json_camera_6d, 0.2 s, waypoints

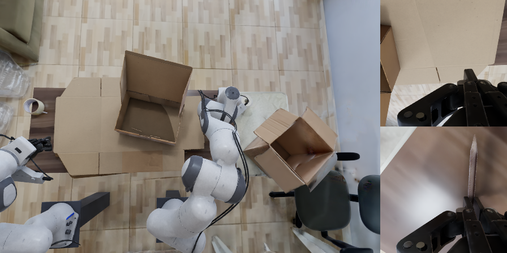R 166 -85 1279, -8 20 98, -73 66 -19, 7. L -594 54 871, 1 -29 96, -99 -11 -3, 0. Camera 1250, 10 -15 -98
{"right": {"position": [0.166, -0.085, 1.279], "rotation": [0.683, 0.725, -0.094, -0.727, 0.660, -0.189], "gripper": 0.007}, "left": {"position": [-0.594, 0.054, 0.871], "rotation": [-0.115, 0.950, 0.289, -0.993, -0.113, -0.025], "gripper": 0.000}}

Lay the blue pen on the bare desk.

{"right": {"position": [0.167, -0.086, 1.283], "rotation": [0.682, 0.725, -0.093, -0.728, 0.662, -0.178], "gripper": 0.000}, "left": {"position": [-0.593, 0.054, 0.872], "rotation": [-0.114, 0.950, 0.289, -0.993, -0.112, -0.024], "gripper": 0.000}}
